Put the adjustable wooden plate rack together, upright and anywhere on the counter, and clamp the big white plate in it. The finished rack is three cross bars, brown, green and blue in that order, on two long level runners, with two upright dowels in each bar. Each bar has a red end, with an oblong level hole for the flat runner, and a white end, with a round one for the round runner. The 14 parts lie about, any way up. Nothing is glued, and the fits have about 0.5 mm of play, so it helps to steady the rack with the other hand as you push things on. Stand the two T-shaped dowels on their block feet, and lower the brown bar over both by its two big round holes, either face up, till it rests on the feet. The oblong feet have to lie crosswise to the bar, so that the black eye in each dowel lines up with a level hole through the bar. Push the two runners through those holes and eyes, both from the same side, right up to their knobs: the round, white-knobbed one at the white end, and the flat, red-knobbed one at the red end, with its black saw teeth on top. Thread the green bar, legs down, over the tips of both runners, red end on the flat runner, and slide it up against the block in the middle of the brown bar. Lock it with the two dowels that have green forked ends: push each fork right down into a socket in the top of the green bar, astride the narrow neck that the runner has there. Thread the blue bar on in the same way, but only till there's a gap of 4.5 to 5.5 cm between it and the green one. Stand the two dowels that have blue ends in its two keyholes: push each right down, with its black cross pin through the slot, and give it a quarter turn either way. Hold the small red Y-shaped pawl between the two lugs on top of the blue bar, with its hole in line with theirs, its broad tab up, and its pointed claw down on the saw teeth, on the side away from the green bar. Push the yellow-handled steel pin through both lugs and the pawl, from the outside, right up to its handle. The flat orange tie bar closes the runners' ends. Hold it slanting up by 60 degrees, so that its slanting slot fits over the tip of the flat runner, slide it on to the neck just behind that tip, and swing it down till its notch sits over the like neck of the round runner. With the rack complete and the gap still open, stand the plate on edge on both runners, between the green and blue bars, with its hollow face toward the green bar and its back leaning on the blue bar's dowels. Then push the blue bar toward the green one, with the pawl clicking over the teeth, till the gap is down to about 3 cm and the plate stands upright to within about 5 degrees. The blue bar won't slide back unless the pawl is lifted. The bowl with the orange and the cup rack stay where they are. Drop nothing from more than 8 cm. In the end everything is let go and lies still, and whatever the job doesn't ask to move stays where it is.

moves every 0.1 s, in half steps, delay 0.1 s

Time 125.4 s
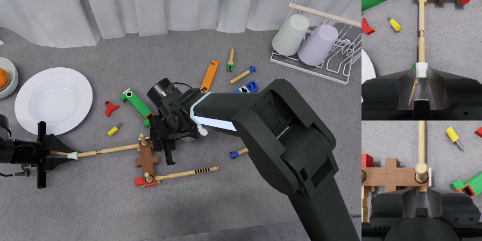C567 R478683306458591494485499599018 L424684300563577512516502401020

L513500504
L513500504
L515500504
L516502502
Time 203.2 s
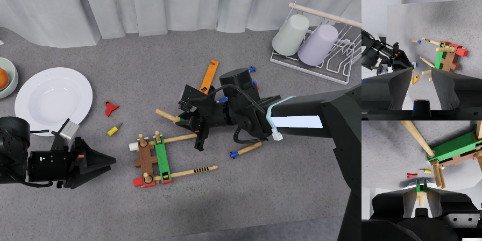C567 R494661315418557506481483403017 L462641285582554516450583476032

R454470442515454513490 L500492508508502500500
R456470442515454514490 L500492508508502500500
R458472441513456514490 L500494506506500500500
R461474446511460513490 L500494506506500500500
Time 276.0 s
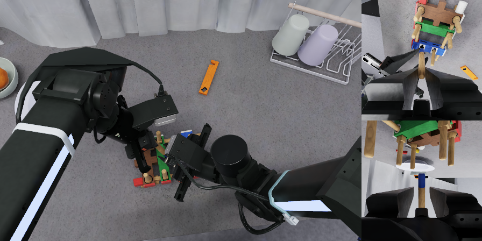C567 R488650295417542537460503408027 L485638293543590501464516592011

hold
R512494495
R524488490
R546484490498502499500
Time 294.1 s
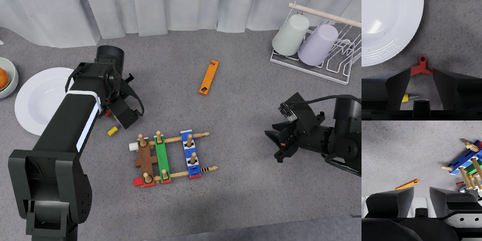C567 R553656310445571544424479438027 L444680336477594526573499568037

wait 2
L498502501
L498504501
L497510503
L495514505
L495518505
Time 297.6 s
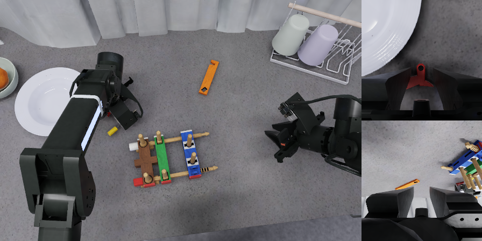C567 R553656310445571544424479438027 L442689339477594527573498568024

L497502497498500501477
L497504495498500499487
L497504495498500499487
L499502498498500499487
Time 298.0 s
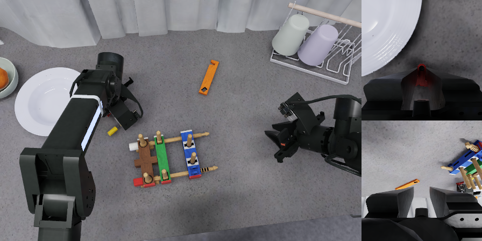C567 R553656310445571544424479438027 L442689339477593527573498568014

L499502498
hold
hold
hold
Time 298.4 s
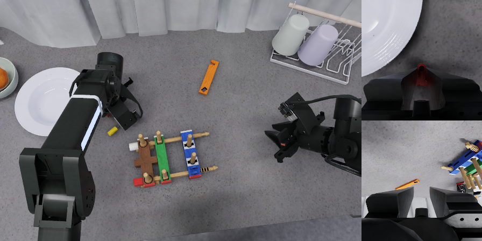C567 R553656310445571544424479438027 L442689339477594527573498568014

R484498500499502502500 L501488498
R465496499499506504500 L501472498
R444492499498512508500 L504456495499494498490
R434488500497516510500 L507438496500490494490
R451490503498514508500 L508446502504492493490
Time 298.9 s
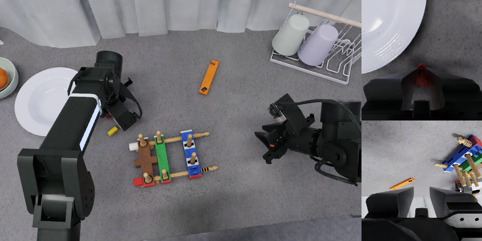C567 R543655308443569544423475441027 L442685337478595523572500570014

R453490504497516510500 L513454497501488490490
R442490500497518510500 L517458490498484485490
R436486499497516512500 L516460486496482484490
R437484503497518512500 L517466482496480484490
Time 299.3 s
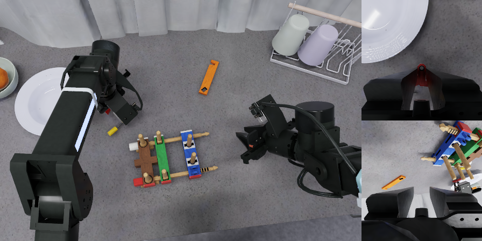C567 R532653307442567547421469447027 L445678335484597519566496575014

R433484502497520512500 L521464485497476482490
R431484502499520512500 L521466483497476481490
R430484506499520512500 L523468484497476481490
R430482506498520514500 L522472481495476480490
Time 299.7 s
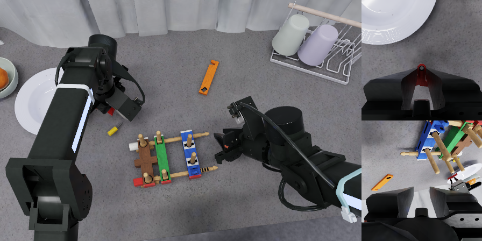C567 R518651305442565550419463455027 L449674331491599514555493583014

R430482506498520514500 L523466484495476480490
R431482504498522514500 L523466484497476481490
R429482503498522514500 L523468484495476480490
R429482503498520514500 L523470484495476480490
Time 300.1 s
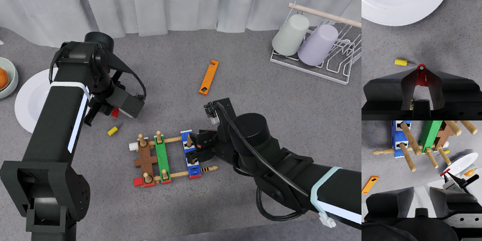C567 R504649304441561553419455463027 L453669328501600509542491591014

R429482503499520512500 L524470482496474478490
R429484503499520512500 L526472480494474478490
R443486503499518510500 L524472490497476481490
R454490502499516510500 L527472485496474478490
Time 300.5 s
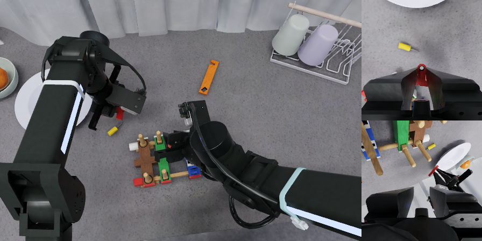C567 R490646302442558557420448470027 L456666324512599505527492596014

R456490502499516510500 L531470479495470474490
R472494503500512506500 L534466480496466470490
R492496506501508502500 L536466483496464470490
R504500509502506501500 L536468483494464469490
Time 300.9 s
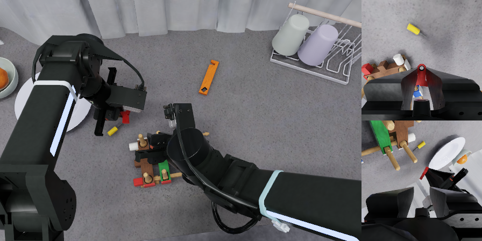C567 R484645301442556559421444475027 L462662319527596502507496600014

R504500507 L536470483494466469490
R502500507 L536472483494466469490
R502500507 L535474485495464472490
R502500507 L535476487495466472490
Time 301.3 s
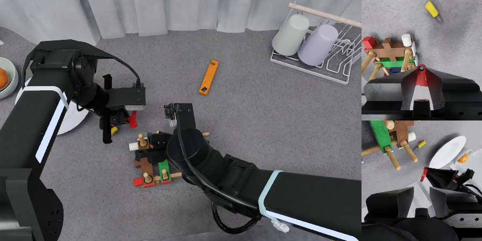C567 R484645302443556560420444476027 L467659313542591503485504599014

R501498504 L532478490497468472490
L524480496500476479490
L521482500500480484490
L519482499500484485490
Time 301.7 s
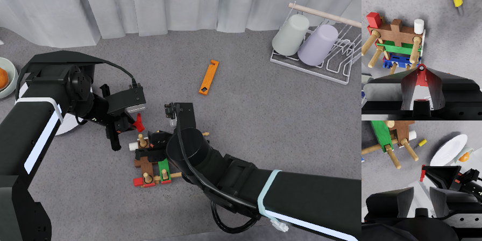C567 R484645302443555561420445476027 L471657311552585506470511595014

L519484499500484485490
L516484500502486486490
L515484500502486486490
L515486500502486486490
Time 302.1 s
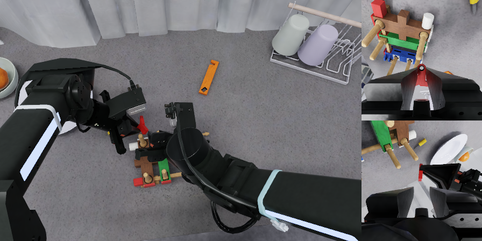C567 R484645302443555561420445476027 L474657308557581509463516591014

L514486502503490488490
L510484507504494493490
L506484510505498495490
L506484510505498497490
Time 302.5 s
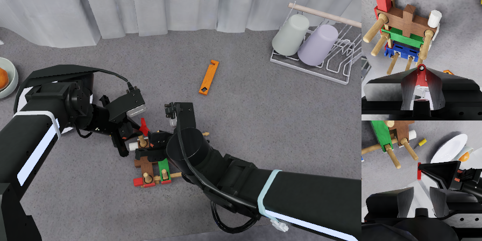C567 R484645302443555561420445476027 L475657308560579510460519589014

L504484509505498497490
L504486509507500498490
L504488507
L503494503
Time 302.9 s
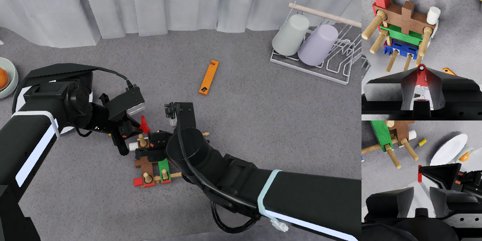C567 R484645302443555561420445476027 L475656309561579512459518590014

hold
hold
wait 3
R497506503499502498500
R492512506
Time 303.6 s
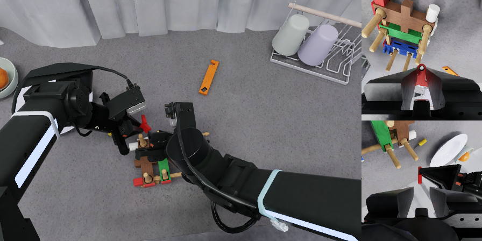C567 R484645303443555561420445476027 L475655309561578512460517590014

R489520509
R487522509498502499500
R487512509
R489508509
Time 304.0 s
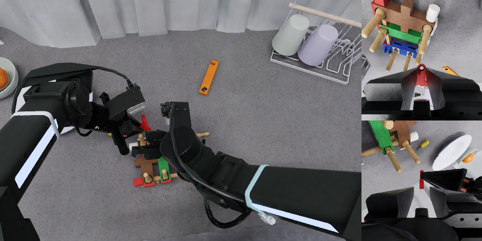C567 R482649305445557561419445478027 L475655309561578512460517590014

R492508508
R492510508
R494506507
R492506506
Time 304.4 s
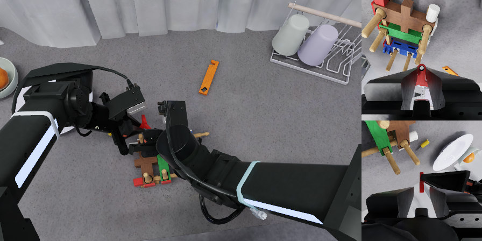C567 R480650306445557561419445478027 L475655309561578512460517590014

R492506508
R495504505
hold
hold
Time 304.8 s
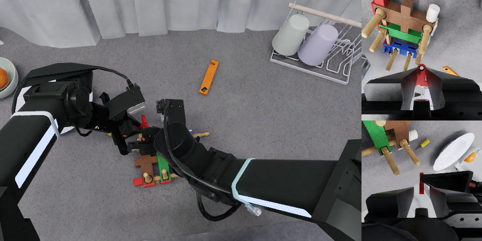C567 R480651307445557562419445479027 L475655309561578512460517590014

hold
R499502498498498499473
R499502498498498499473
R498502499498500499486
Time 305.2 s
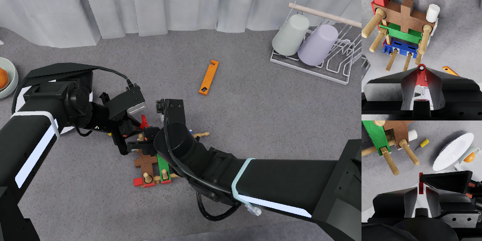C567 R480651307445557561419445479007 L475655309561578512460517590014

R499502498498500499494
R499502498498500499494
R499502498500500500494
hold
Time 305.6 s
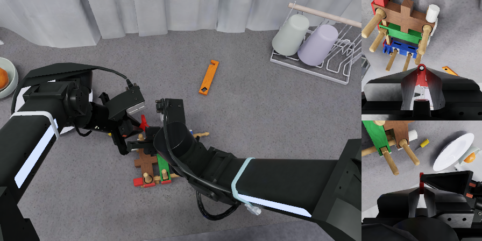C567 R479651307445557561419445479007 L475655309561578512460517590014

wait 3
L500500500500500500516
L500500500500500500516
L500500500500500500513
hold
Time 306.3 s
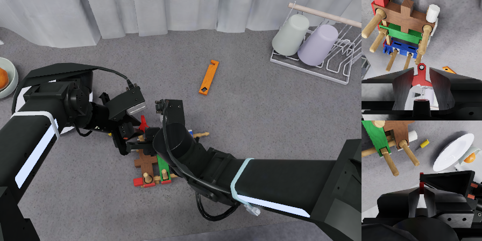C567 R479651307445557561419445479007 L475655309561578512460517590028

hold
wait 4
L486484498
L474468495
L466458495
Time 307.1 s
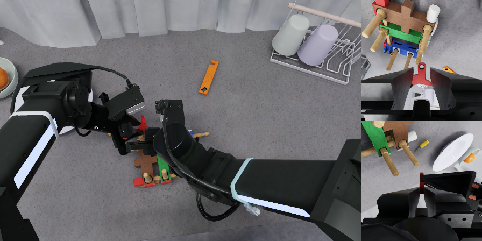C567 R479651307445557561420445479007 L474653309561578512459517590028

L465458492
R508484500496504501494 L479476492
R513470499489510501494 L491492493
R522456496482516505494
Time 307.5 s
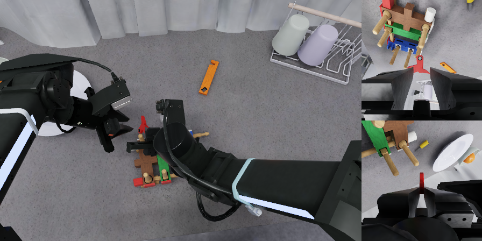C567 R480649307446558560419444481007 L469647308561578513459517590028

R529452492478522506494
R537456487473526507494
R540460484471528507494
R542468483469530508494
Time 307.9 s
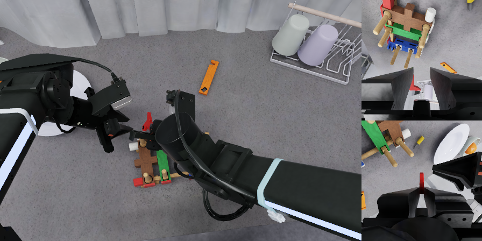C567 R485640304450564558422438501007 L469647308561578513459517590028

R542472483469532508494
R539480480469532508494
R537484477468530510494
R537492477466530509494
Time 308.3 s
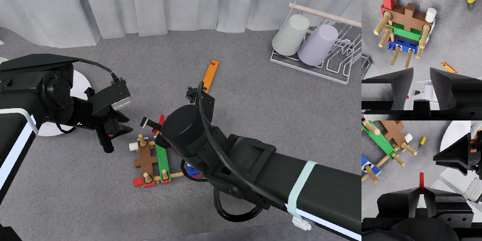C567 R491635300457572554428436527007 L469647308561578513460517590028

R537496477466530509494
R536504477469528508494
R536508477469528508494
R536516477468530510494
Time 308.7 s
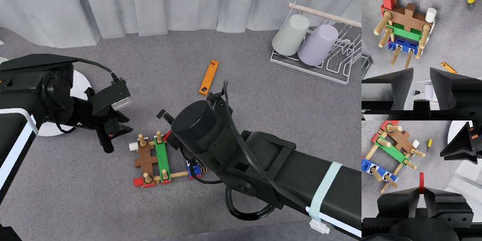C567 R497635296461580546439440551007 L469647308561578513460517590028

R537522477468530510494
R536530477466530509494
R534532476468528510494
R534540474469528508494
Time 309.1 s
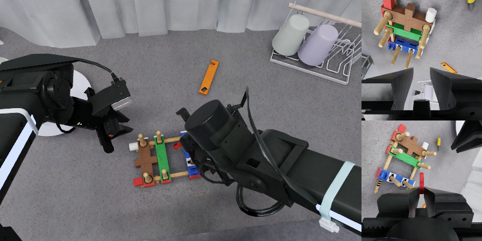C567 R503640291463585536454449572007 L469647308561578512460517590028

R532546476467528507494
R531558477469528508494
R530564481471528507494
R520544489480520505494
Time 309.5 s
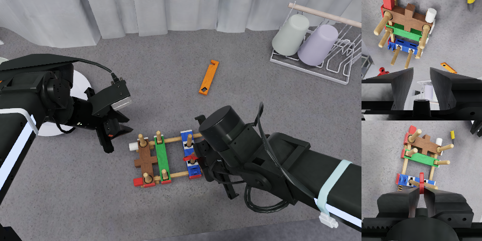C567 R509651287465590525469463588007 L469647308561578512460517590028

R513536497486516505494
R511538499490514506494
R514540495489512503494
R511530499491510502494
